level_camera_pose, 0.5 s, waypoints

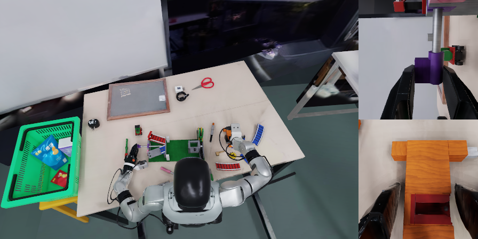R 268 1077 522, -1 77 64, 100 0 2, 60. L -250 1016 439, 24 0 97, -1 100 1, 27. Camera 1095, -2 86 51, 100 2 0
R567769381499577564600500502060 L438754360524500597499600501027

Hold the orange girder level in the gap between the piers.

R567771382499577564600500502060 L438754360524499597499600501000
